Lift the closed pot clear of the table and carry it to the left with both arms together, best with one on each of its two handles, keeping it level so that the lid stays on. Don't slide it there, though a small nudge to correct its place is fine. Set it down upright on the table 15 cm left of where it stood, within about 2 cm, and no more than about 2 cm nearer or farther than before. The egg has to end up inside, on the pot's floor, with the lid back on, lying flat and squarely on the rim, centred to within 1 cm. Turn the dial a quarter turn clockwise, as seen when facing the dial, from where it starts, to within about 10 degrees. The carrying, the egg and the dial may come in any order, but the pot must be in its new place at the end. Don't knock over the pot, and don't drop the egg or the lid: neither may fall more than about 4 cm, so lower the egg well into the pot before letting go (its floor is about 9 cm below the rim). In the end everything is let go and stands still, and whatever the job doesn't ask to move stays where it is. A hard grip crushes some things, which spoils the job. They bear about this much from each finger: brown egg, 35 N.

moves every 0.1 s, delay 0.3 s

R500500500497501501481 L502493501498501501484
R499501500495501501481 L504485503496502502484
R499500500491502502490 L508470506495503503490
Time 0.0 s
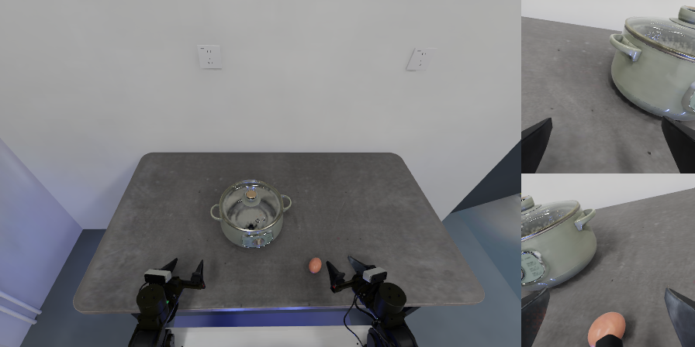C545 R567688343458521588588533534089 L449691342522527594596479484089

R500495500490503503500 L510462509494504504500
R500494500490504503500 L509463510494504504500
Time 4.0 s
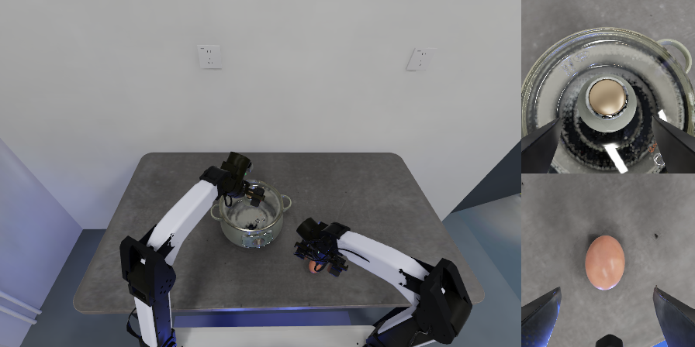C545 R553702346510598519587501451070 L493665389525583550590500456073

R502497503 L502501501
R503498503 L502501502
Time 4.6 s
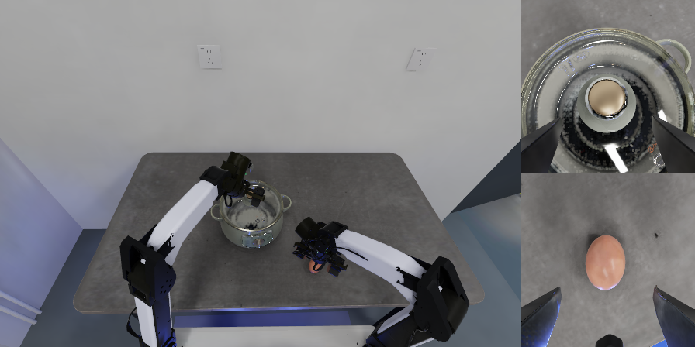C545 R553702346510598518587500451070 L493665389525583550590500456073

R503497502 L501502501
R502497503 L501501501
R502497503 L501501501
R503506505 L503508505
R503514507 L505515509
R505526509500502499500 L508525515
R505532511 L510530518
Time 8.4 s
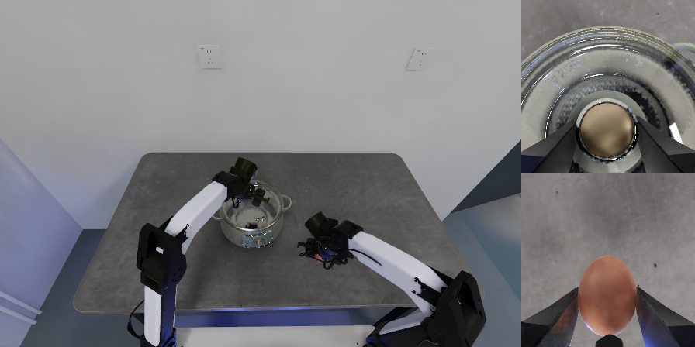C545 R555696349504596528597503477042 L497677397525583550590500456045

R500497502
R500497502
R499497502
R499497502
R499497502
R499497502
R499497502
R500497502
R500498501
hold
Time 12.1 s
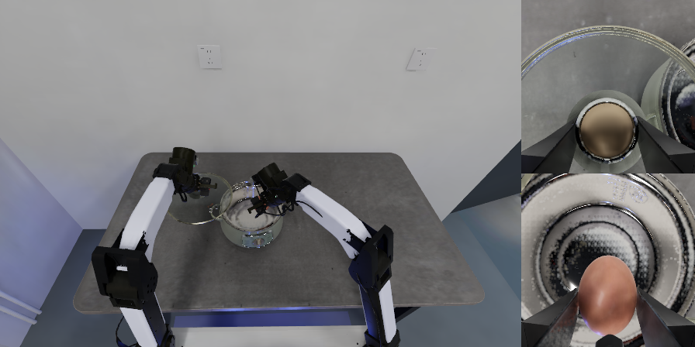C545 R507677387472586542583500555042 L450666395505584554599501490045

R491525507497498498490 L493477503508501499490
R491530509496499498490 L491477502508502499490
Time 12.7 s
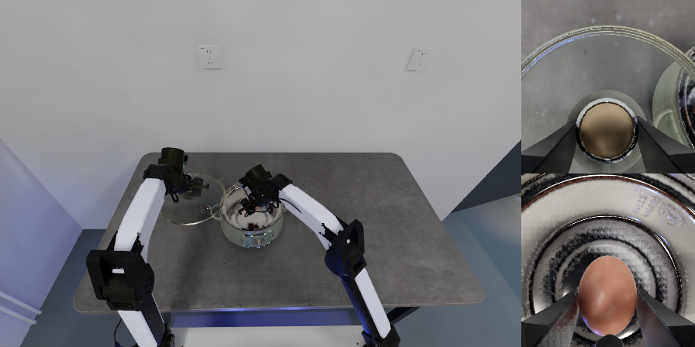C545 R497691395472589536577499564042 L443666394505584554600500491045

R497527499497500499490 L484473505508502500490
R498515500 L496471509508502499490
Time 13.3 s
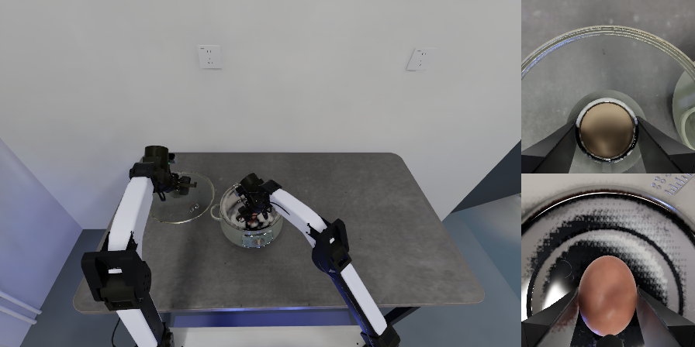C545 R495706397477593530577499564042 L434664395504584555600501491045

R501490497501500502500 L520479502507500499490
R502479494502500503500 L518479502507500499490
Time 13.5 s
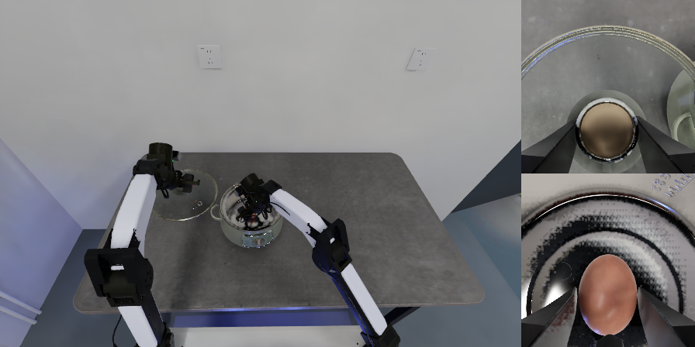C545 R495705398476592530577499564051 L438663396505583555599501489045

R502467494504500505500 L515479503508499499490
R502467494504500505500 L513479503508499499490
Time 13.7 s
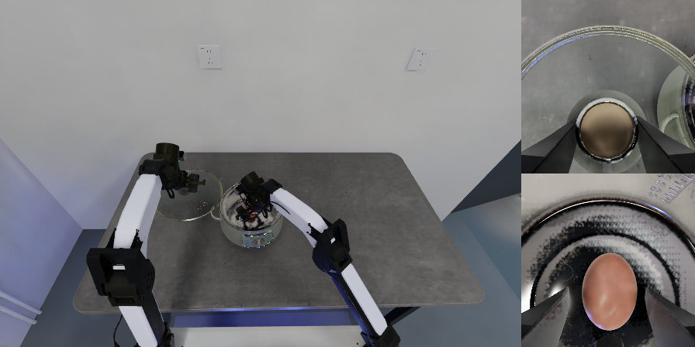C545 R495703397476592531577499564057 L442663396506584554599501489045

R503469492504499504500 L512478504508500499490
R505471490503499504500 L512476504509500498490
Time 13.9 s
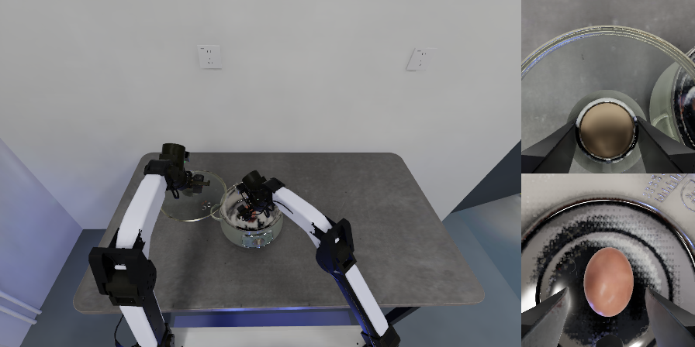C545 R496698396474591533577499564058 L446664396506584554599500488045

R505468489503499504500 L513477504509501498490
R511472485504498504487 L520478505509503498490
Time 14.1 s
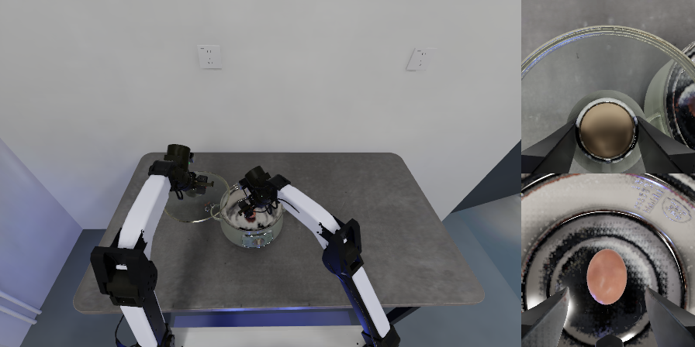C545 R497691395472589536577499564058 L448665395506584554599500489045

R518479480503497504487 L526478505508505499490
R520482480504496505492 L529479505508506498490
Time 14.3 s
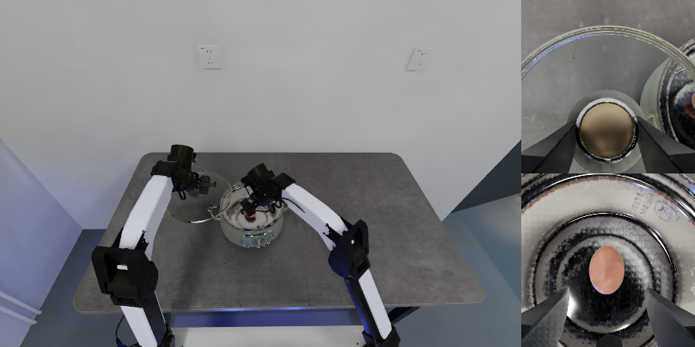C545 R499684394470588538577499564058 L450665395507584554599500488045

R521488482504495505500 L533480506508508498490
R522495481504494505500 L536479506508509498490
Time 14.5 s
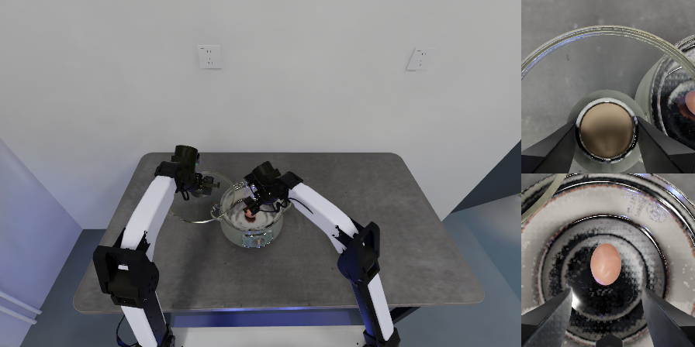C545 R501680391468586539577499564052 L453665395507584554599500487045

R523499480504494505500 L540479507509511497490
R514499487503495504500 L528477507509508497490
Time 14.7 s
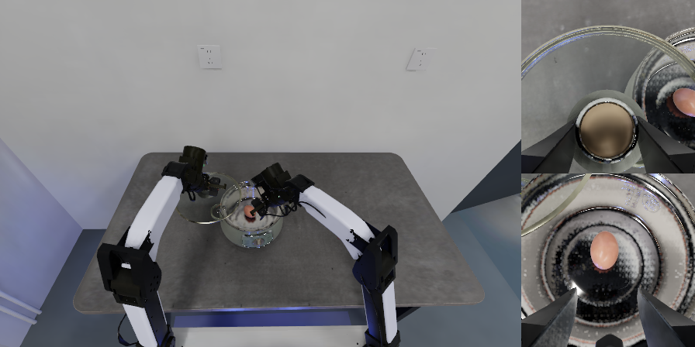C545 R507675386465584541575499566045 L459666395509584553598501481045

R514497487503495504500 L528477507508508497490
R519500482503494504500 L533477507508509498490
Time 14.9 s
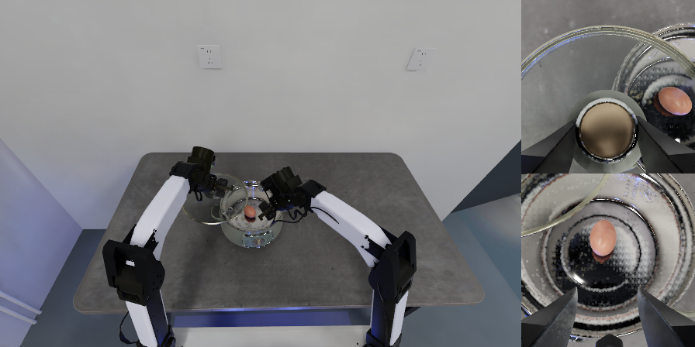C545 R513675382462583541573500568045 L466667395513584552597501476045

R525499479503494505500 L541479506508512498490
R514497487503495504500 L530480504507509497490
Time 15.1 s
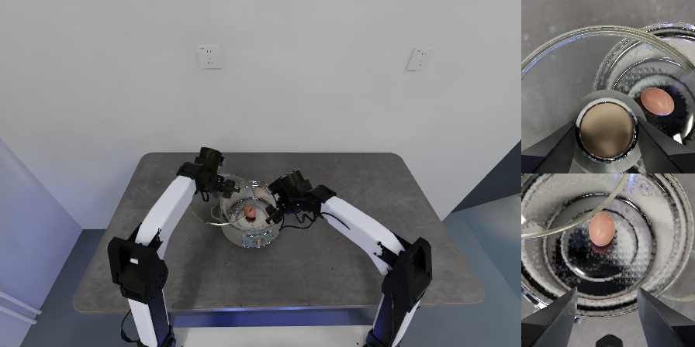C545 R516674379459581542572499570045 L472667395517584552596499470045

R515498486503495504500 L526479504507506496490
R520500481503494504500 L526478505508504497490
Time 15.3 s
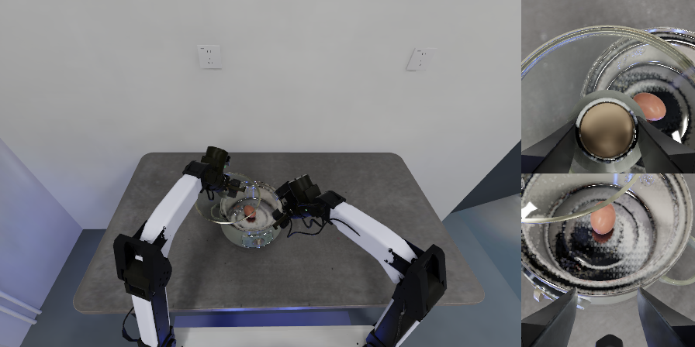C545 R521674375457580542570500572045 L478667396518584552594501465045

R524499479503494505500 L530478505508504497490
R517498483503494504500 L533484505507503495490
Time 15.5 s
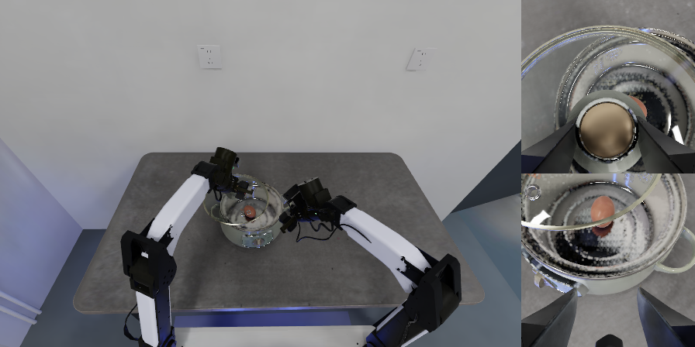C545 R525674373454578543568500573045 L484668396522584549591500460045

R512499486503494504500 L531489506507501495490
R505499492502496503500 L520495507507500496490
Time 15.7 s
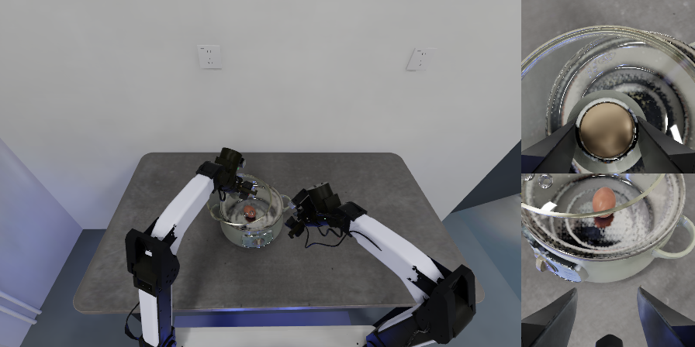C545 R530674369452576543566500575045 L488669396522584550590501457045

R500499497501497502500 L509498507508499496490
R497500500 L501499508507498497490
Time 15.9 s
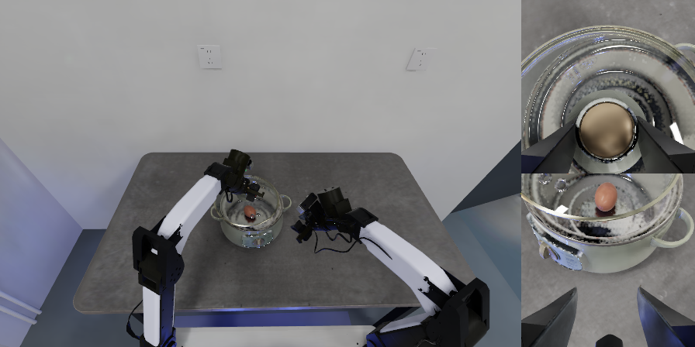C545 R534673366449575543564500577045 L494671396524584549589500455045

R497501500 L499495508506498497490
R497501499 L499497504503499498490
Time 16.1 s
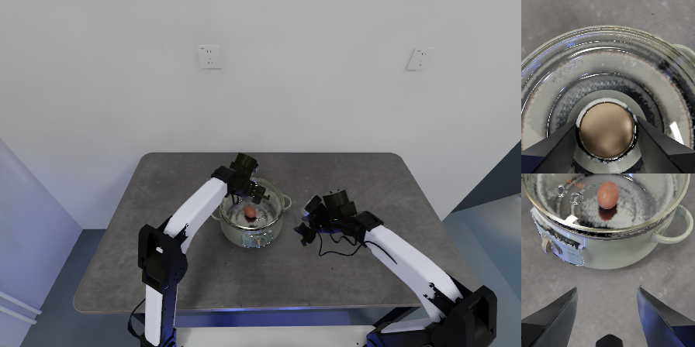C545 R536673365448574543563499578045 L497675396525584548589500454045

R497501499 L498502501499500500490
R497501499 L498501501499500500522
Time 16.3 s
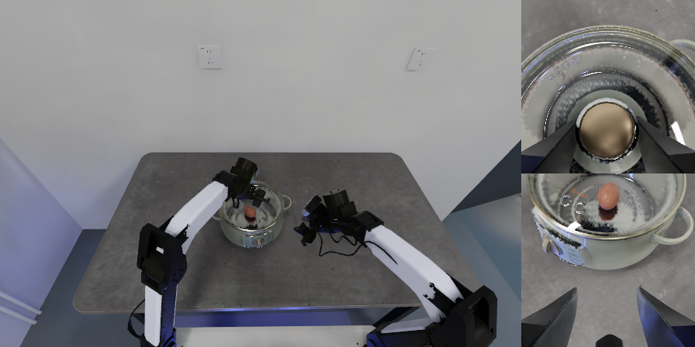C545 R536673365448574543563499578045 L497677396525583550589500455045

R497501500 L498501501499499500522
R497501499 L498499500500499500516
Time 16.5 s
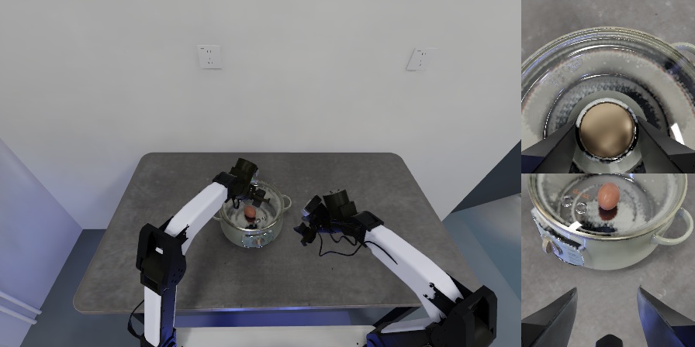C545 R536673365448574543563499578045 L498677396525582551589501455045

R498500500 L498497498
L498497497
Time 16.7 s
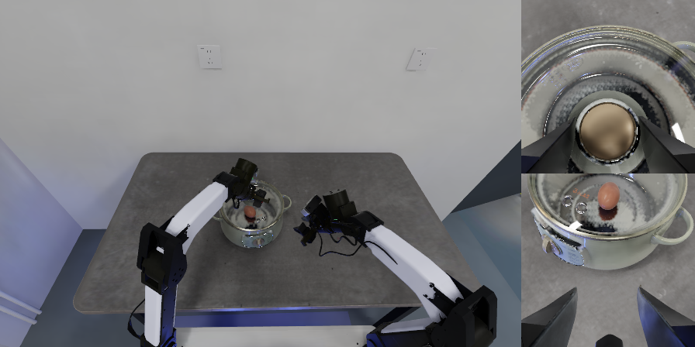C545 R536673365447574543562499578045 L497678397525583550590500455057

L498497497
L498497497
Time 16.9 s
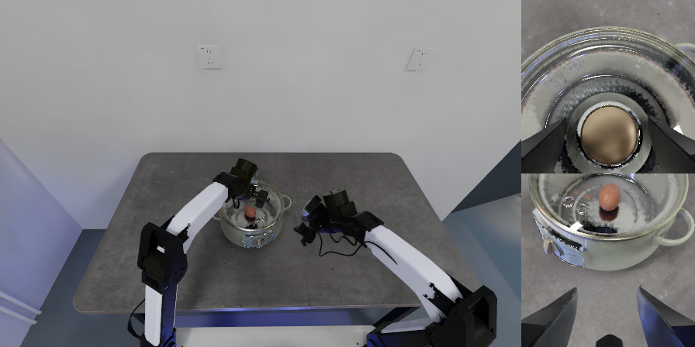C545 R535673365447573543562499578045 L498678397525583551590500456065

L495490493
L493483488
L493479477504497499467
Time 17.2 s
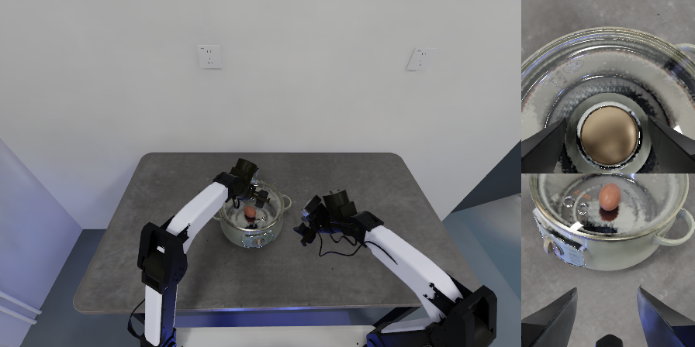C545 R535673365447573542562500578045 L498678397525582551590500456066

L496479468508494498467
L500480472509494497479
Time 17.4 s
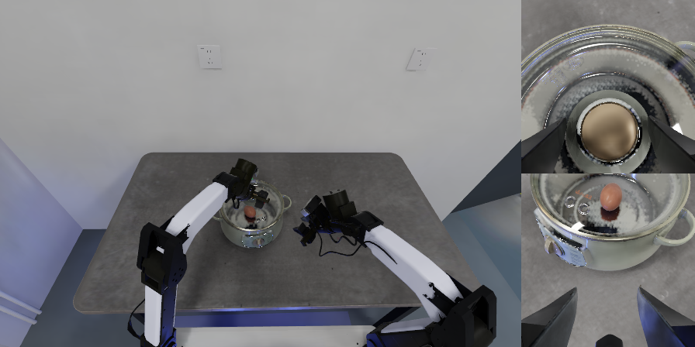C545 R535673365447573542562500579045 L497678396524583550590500456066

L502486474512492497495
L502493471514489497500
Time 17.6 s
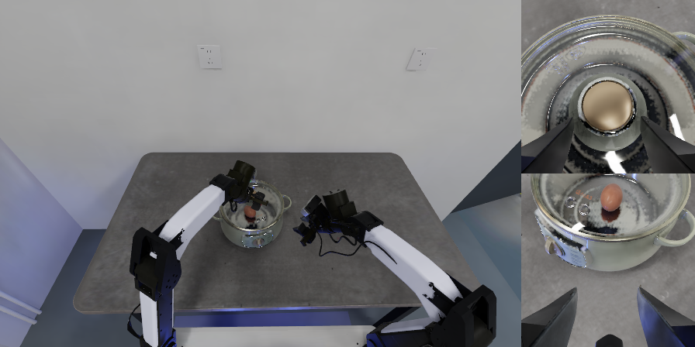C545 R535673365446573542562500579045 L495676390523583552591501458046

L503493474513490497500
L503491476514489495500
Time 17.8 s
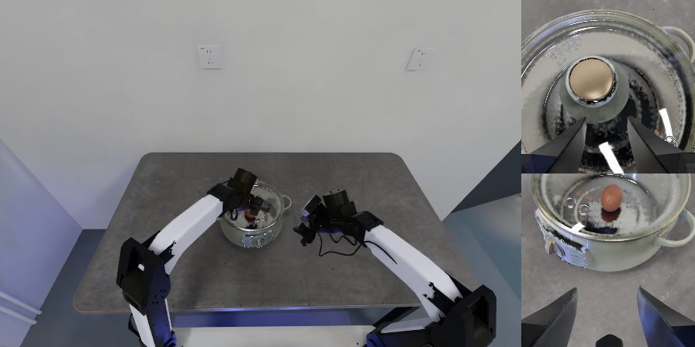C545 R535673365446573542562500579045 L496674384522580557592503461034

L502492473515487495500
L503491476513489496500
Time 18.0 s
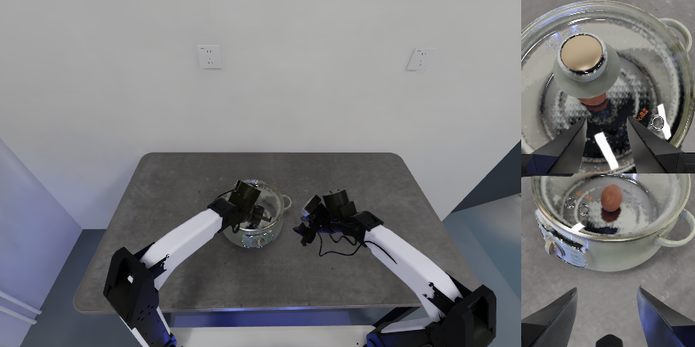C545 R535673365446573542562500579045 L497675378518576563594506466033

L502493477514488495500
L501496473516487495500
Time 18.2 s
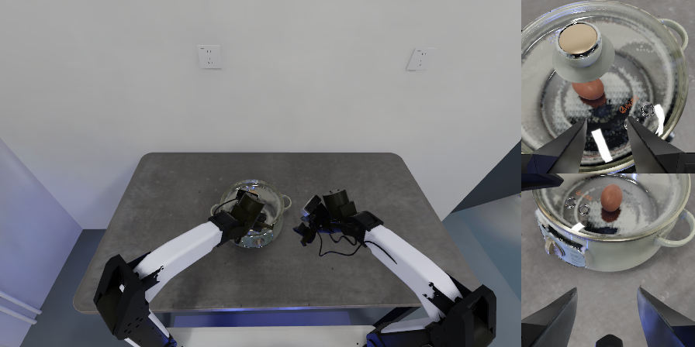C545 R535673365446573542562500579045 L498676372515570570596507472033

L501496478512490496500
L502500482514488495500
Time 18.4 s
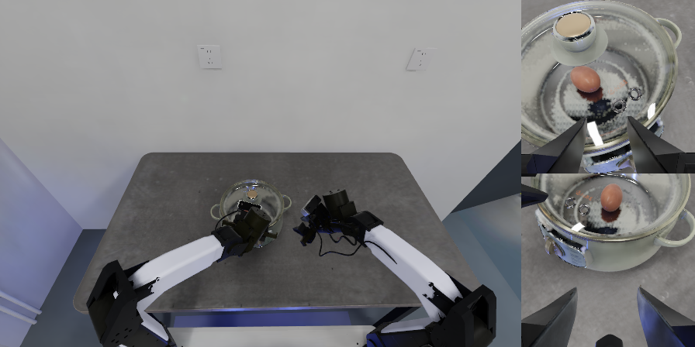C545 R535673365446573542562500579045 L499676367511565575597508478033

L503507480516486494500
L506518479518485495500
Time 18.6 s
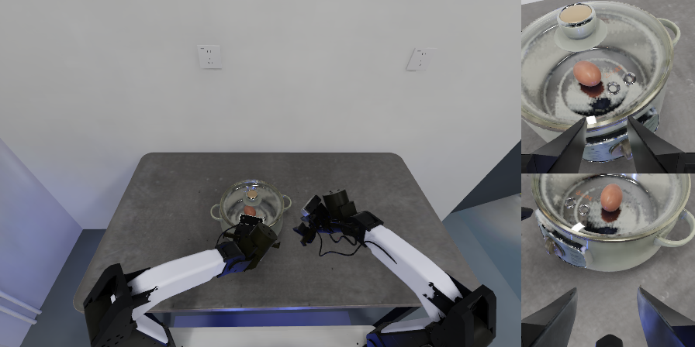C545 R535673365446573542562500579045 L500678361507558581598510484033

L505518486518485494500
L503510493513488494500
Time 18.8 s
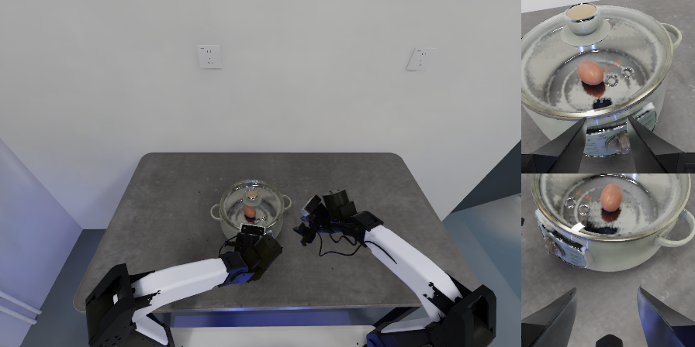C545 R535673365446573542562500579045 L501680357503551586599509491033

L502507497511490494500
L502508498510492495500
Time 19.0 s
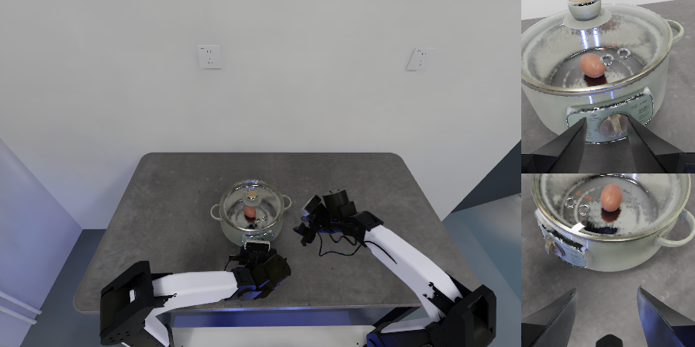C545 R535673365446573542562500579045 L503685353496542590600510500033

L503510498509493496500
L502507499507494496500
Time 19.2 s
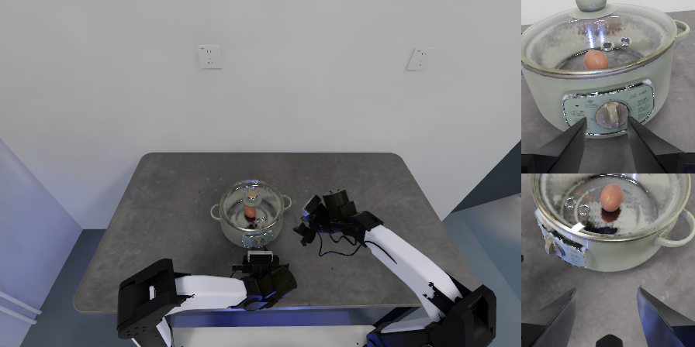C545 R535673365446573542562500579045 L503689352491536593599508507033

L502503499506495497500
L502499500505496497500
